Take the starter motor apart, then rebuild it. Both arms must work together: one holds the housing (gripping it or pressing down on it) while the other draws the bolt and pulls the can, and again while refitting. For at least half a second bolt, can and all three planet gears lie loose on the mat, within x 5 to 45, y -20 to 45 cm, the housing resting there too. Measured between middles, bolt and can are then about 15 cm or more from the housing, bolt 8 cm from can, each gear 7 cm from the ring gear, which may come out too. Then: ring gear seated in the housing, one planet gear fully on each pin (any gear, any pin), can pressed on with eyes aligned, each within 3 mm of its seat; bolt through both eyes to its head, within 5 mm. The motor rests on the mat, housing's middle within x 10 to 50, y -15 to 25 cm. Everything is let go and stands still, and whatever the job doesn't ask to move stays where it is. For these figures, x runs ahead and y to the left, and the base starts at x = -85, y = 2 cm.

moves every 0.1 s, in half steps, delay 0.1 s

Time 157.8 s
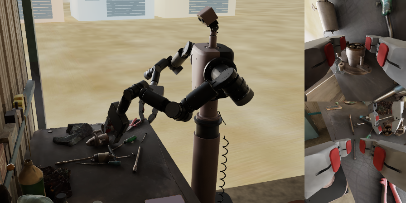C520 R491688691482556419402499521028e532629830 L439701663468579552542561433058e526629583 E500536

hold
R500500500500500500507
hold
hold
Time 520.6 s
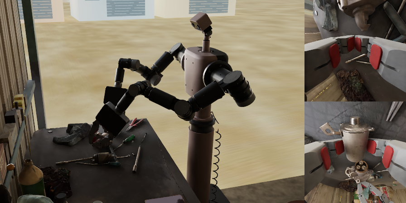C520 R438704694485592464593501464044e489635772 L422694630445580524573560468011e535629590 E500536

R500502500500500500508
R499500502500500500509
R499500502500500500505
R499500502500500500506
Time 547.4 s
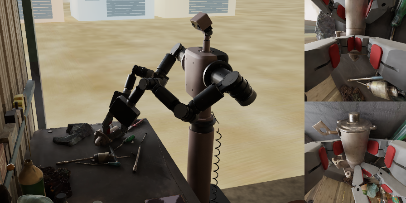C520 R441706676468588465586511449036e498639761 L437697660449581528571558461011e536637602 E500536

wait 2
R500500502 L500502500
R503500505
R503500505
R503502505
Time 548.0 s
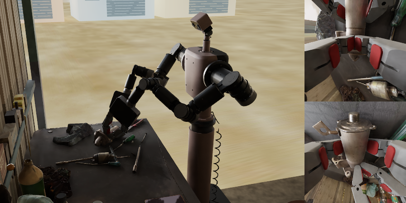C520 R441705676468588465586512450036e498640761 L437697660449581528571558461011e537637602 E500536

R501502502500500500514
R500502500500500500508
R500502500500500500508
R500502500500500500508
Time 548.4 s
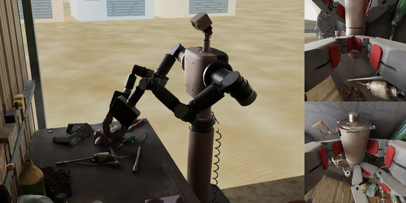C520 R441705676468588465586512451036e498640761 L437697660449581528571558461011e537637601 E500536

R500502500500500500508
R499500502500500500514
R501498502500500500514
R501498502500500500510
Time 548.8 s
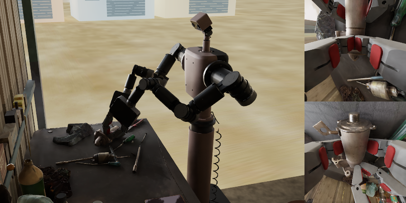C520 R441705676468588465586512450037e498640761 L437697660449581528571558461011e537637601 E500536

R501498502500500500513
R501496502500500500511
R503496505500500500515
R503496505500500500508
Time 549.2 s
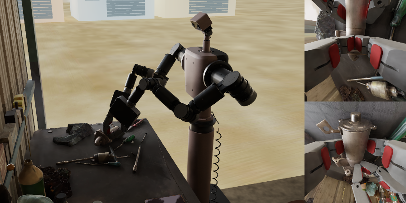C520 R441704676468588464586512450049e498640761 L437697660449581528571558461011e537637601 E500536

R503498503502500501515
R501496502500500500512
R501496502500500500515
R501496502500500500509
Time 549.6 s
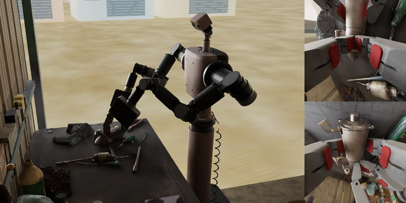C520 R442703676468588465586512450063e498640761 L437697660449581528571558461011e537637602 E500536

R501496502500500500511
R503494505500500500510
R505492505500500500512
R503492503500500500508
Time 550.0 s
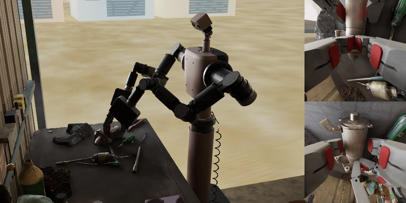C520 R443701676467587464586512450077e497640761 L437697660449581528571558461011e537637602 E500536

R503494503500500500510
R506486508
R508480510
R511468513500500500489
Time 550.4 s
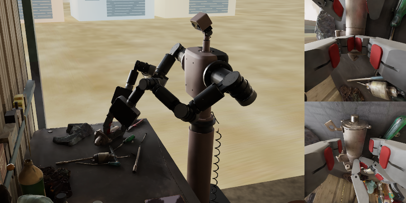C520 R443698677467587464586512451084e497639762 L437697660449581528571558461011e537637602 E500536

R516458517500500500491
R512468511
R507482506e490488506
R503492505e492490506
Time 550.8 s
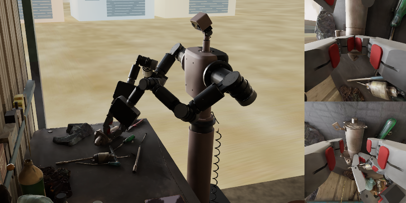C520 R446691680467587464586512451072e496638762 L437697660449581528571558461011e537637602 E500536

hold
hold
hold
hold
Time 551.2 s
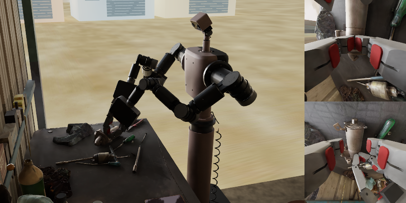C520 R446690680467587464586512450073e495637762 L437697660449581528571558461011e537637602 E500536

hold
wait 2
R500494500e501492498 Le502500501
R500488500e501486498 Le502496499
R500488500e500484500 Le504494499
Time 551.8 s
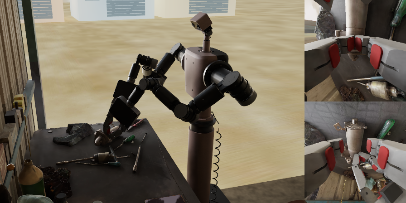C520 R446689680467587464586512451073e495636762 L437697660449581528571558461011e537637601 E500536

R500488500e502482501 Le506492502
R498486499e504480499 Le508490502
R500486500e506480500 Le510486503
R501484502e504478499 Le508486500
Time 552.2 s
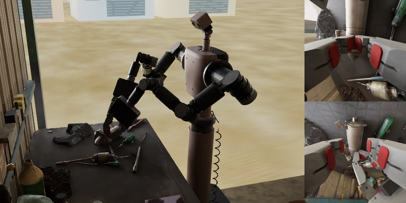C520 R446687680467587464586512450073e494634762 L437697660449581529571558461011e537637601 E500536

R499486502e504480501 Le508488502
R500484500e502478499 Le504488499
R500486500e502482499 Le504490499
R500484500e504480499 Le508490502
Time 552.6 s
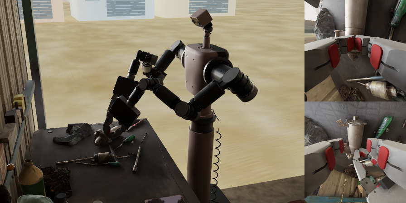C520 R446684680467587464586512451073e495631763 L438697660449581528571558461011e538635601 E500536

R500484500e506478500 Le510488503
R499484502e504478499 Le506488502
R499486502e504482501 Le506490502
R500484500e504478501 Le510488503
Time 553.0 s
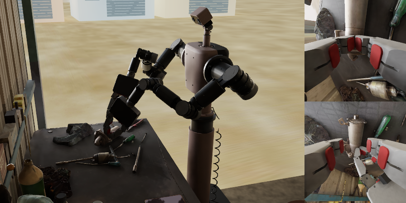C520 R446681681467587464586512450073e495628762 L438697660449582528572558461011e539633601 E500536

R500484500e502478499 Le506488500
R500486500e504482499 Le506490500
R499486502e504480501 L500504500e510490503
R499482502e502478499 L501504502e508490502
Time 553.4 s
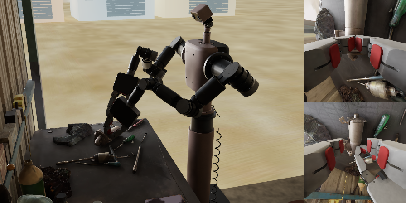C520 R446678680467587464586512450073e495625762 L438697660450582528572558461011e539631601 E500536

R500484500e502482499 L499506502e506492502
R499486502e504480501 L500506500e510490503
R500488500e506482502 L500506500e510488503
R500492500e504486499 Le506492502
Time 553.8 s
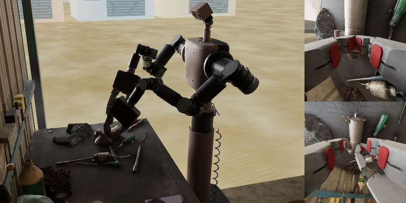C520 R446675680467587464586512450073e495622763 L438697659450582528572558461011e540630601 E500536

Re504494499 Le504496501
Re504494501 L499504502e504498501
Re502494501 L499504502e504498501
Re504494501 Le504498501
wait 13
R504500499503476513494
R509502496504450526494
R513506497504442532493
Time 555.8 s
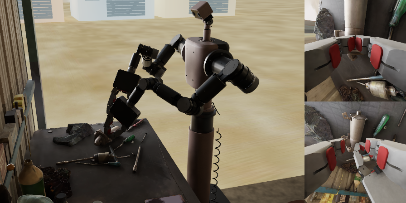C520 R446674679466585460591519463065e494624766 L438697659450582528572558461011e540629601 E500536

R513506499505438536493e507554560
R517510498505432543490e514560564
R522512495504430547491
R525516498508430550492
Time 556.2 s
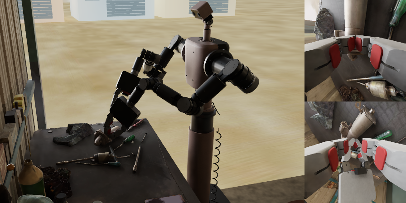C520 R449674678465577447589544506044e494633778 L438697659450582528572558461011e540629601 E500536

R523516500508430554495e522540580
R529520499507430560507e535546580
R536522495505430559505
R540528506506432562500
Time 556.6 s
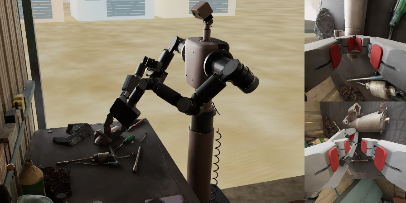C520 R456677675470564430538576553039e499642799 L438697659450582528572558461011e540629601 E500536

R538528514503436565500e537516588
R547530519503440567500e547518581
R553528518501444566500
R553530525503450567506
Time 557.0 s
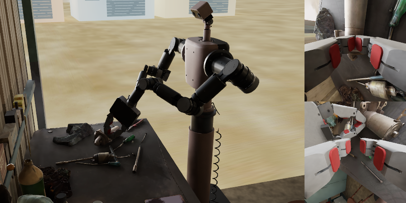C520 R466681676478552417466576556035e505644817 L438697659450582528572558461011e540629601 E500536

R553528525503458565500
R553532526504464563500e556516546
R550530530503466561500e559516543
R548528531502472554500
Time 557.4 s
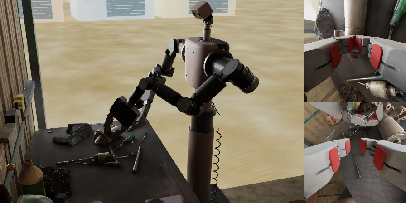C520 R478687681482543412418543538034e514644830 L438697659450582528572558461011e540629601 E500536

R545528533505476553500
R542528530506478547507
R536522528503482542500
R520514518502490523500
